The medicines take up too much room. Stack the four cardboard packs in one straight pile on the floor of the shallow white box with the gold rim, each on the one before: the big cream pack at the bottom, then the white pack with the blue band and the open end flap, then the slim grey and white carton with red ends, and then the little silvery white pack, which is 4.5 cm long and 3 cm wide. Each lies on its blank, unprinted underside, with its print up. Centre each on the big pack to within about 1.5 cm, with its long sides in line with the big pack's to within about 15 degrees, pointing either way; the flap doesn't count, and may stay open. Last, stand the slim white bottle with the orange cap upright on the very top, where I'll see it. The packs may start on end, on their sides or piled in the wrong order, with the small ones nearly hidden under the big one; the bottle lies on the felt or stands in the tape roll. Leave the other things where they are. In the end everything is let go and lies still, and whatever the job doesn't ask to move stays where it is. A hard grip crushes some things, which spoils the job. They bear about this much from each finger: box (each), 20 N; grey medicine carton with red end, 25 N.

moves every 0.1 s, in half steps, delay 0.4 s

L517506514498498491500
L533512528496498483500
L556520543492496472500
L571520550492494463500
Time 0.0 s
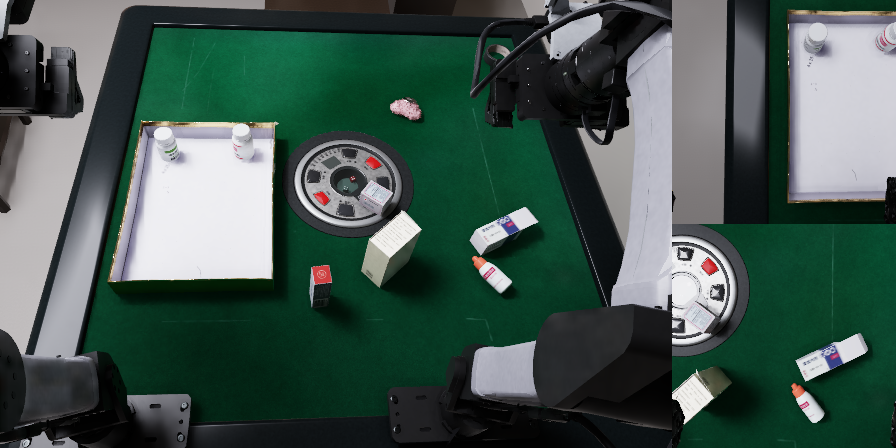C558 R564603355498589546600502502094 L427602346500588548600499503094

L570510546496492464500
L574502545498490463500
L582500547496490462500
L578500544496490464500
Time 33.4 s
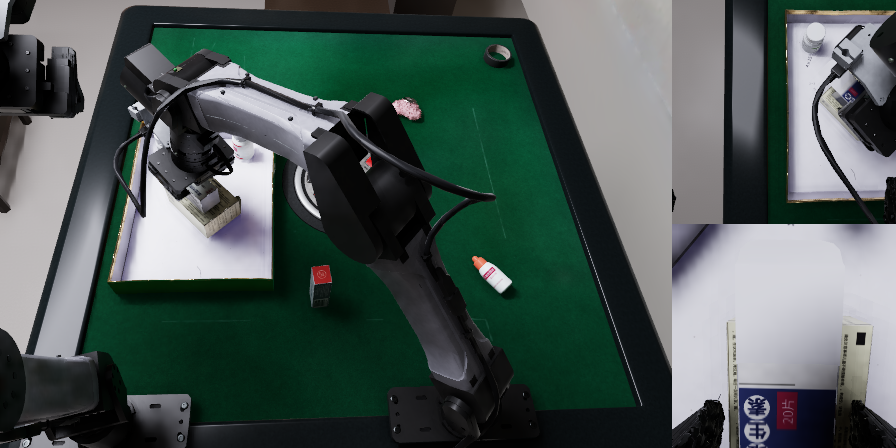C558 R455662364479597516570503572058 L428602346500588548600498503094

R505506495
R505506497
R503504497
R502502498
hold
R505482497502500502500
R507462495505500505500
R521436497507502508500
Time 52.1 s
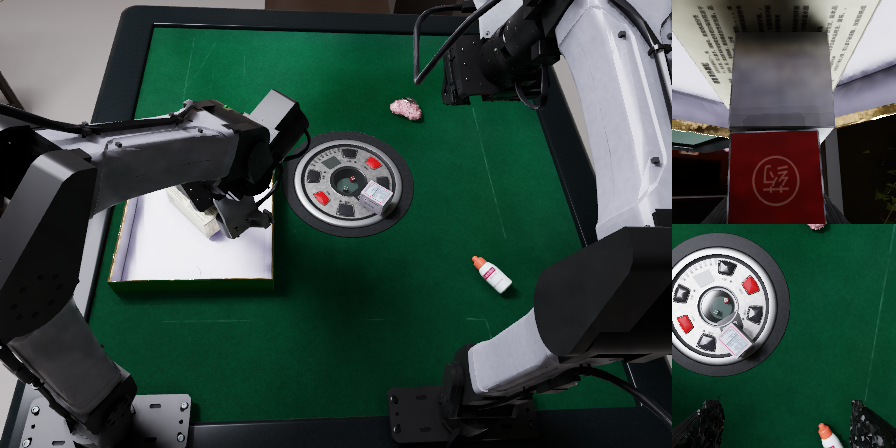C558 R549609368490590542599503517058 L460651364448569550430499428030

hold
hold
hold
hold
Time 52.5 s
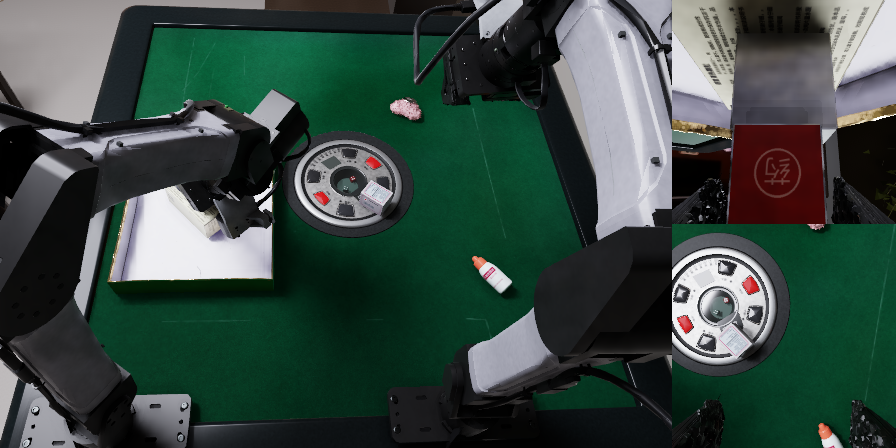C558 R549609368490590542599503517058 L460651364448569549430498428050

hold
R494518507500492500500 L506484493505502497500
R487534513500482498500 L513468488510504492500
R476558523505470497500 L509454486514500485500
R466564535511460496500 L508440483519496478500
R469542538516464500500 L506448483517496479500
R467536540520462500500 L498462483512488474500
R464540541524458501500 L489476485506482471500
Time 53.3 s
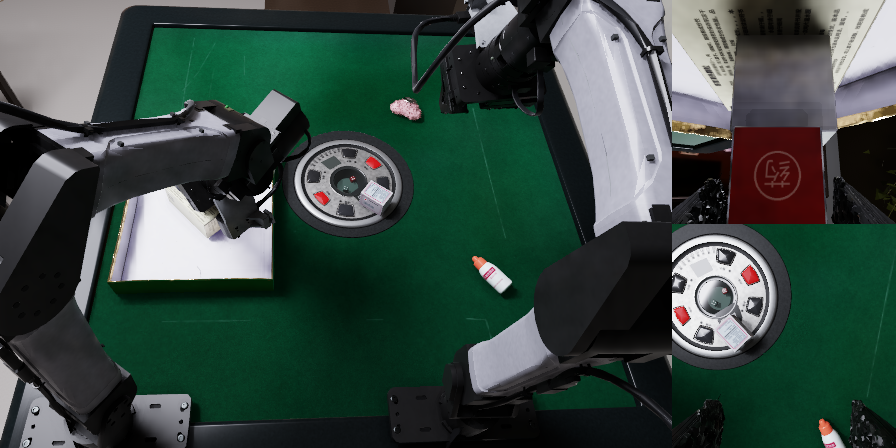C558 R549614367490592538598502520058 L460650364448569550430499429050

R468536532520464500500 L489482485504482472500
R465538527522462501500 L484476490507478469500
R463538531526458502500 L480472489508472465500
R466530525524464501500 L484474490507476469500
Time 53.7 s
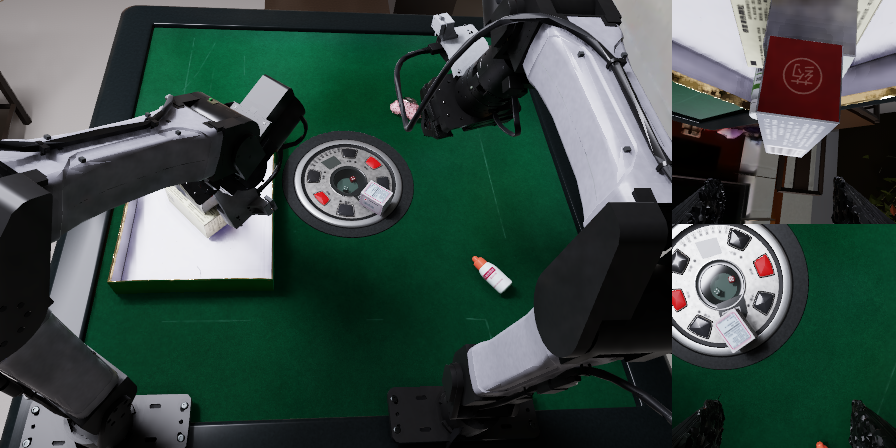C558 R545625368486592536594501535058 L461643364452568555433512427050

R465530521526460502500 L484472488507474467500
R463532520528458502500 L483474486508472465500
R468524515526464502500 L485476486505476468500
R464526513526462504500 L483472486507474467500
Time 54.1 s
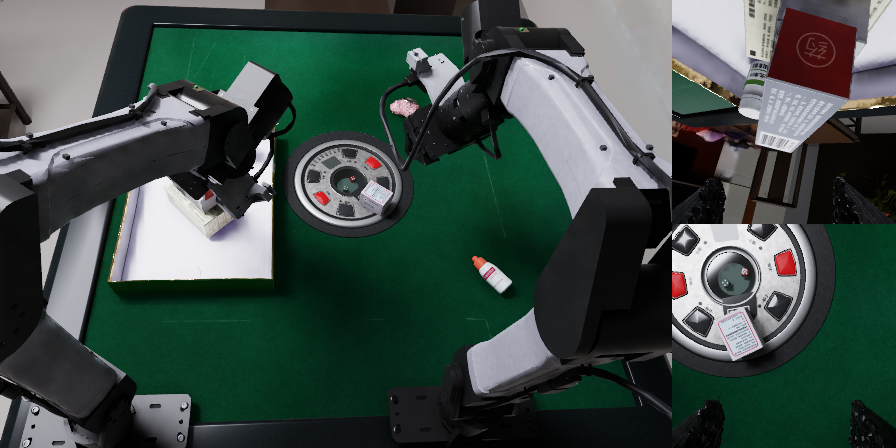C558 R541637368481592534586500550058 L458642365454572552443521420050

R462528514528460504500 L483470484508472463500
R466520513526466504500 L487474485507476469500
R468526513520470504500 L485470484509472467500
R467530517515472505500 L485468484510470463500
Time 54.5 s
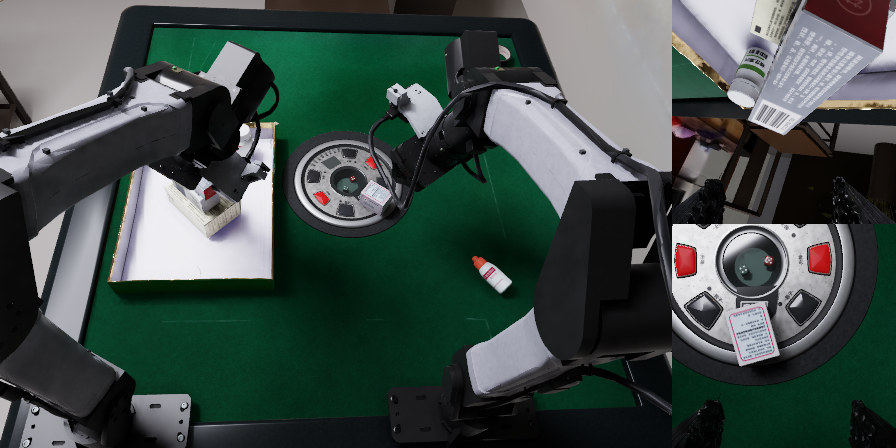C558 R538648366476592533577497564058 L455639365456576549457530415050

R474524517511478505500 L480466481511464459500
R479514514507484504500 L478460481512462456500
R484496517511490505500 L482460480514460456500
R486488517511492506500 L484462478512460456500
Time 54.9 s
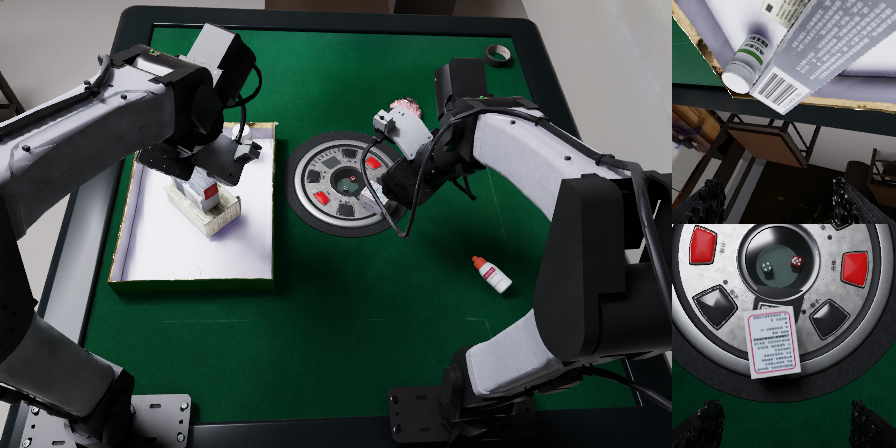C558 R535655365472590533567494574058 L451637365459579546473537411050

R487490513509494506500 L485464476512460456500
R488490510507494506500 L485462474512460456500
R490492508507494506500 L488460473514460456500
R493494505503496503500 L490458473514460456500
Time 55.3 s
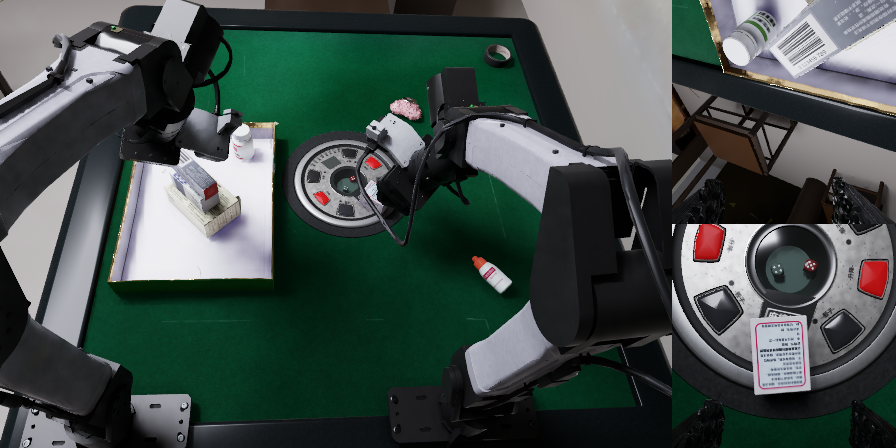C558 R534659365470590532563494577058 L446633365463582543497545411050

R497496503 L490458473514460456500
L490458471514458454500
L492458470514458454500
L495456468516460456500
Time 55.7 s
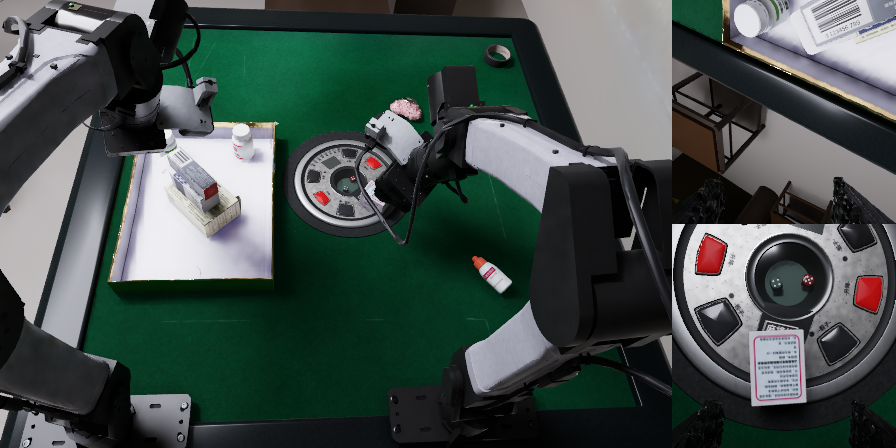C558 R532658366468589533562493578058 L441629364467586540523548415050

L497454469516460456500
L497454469516460456500
L497454469516458454500
L499454469516458454500
